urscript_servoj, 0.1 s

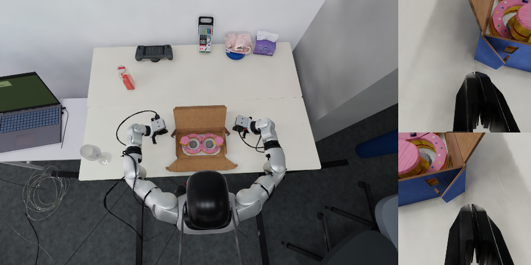R joints -63 -58 52 40 35 5 70, 350 -162 75, 19 68 -71, 96 -27 -1, 0. L joints -65 57 -54 47 -35 -2 -73, 351 174 72, 18 -68 -71, -97 -25 0, 0. Camera 34 27 1016, 31 -1 -95, -4 -100 0
servoj([-1.1065, -1.0120, 0.9064, 0.6917, 0.6184, 0.0847, 1.2253]) # right
rq_move(255) # right
servoj([-1.1360, 0.9938, -0.9400, 0.8128, -0.6052, -0.0264, -1.2692]) # left
rq_move(255) # left

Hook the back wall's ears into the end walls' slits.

servoj([-1.0652, -1.0626, 0.8995, 0.5250, 0.6478, 0.1603, 1.1499]) # right
servoj([-1.0916, 1.0539, -0.9364, 0.6187, -0.6354, 0.0694, -1.1841]) # left
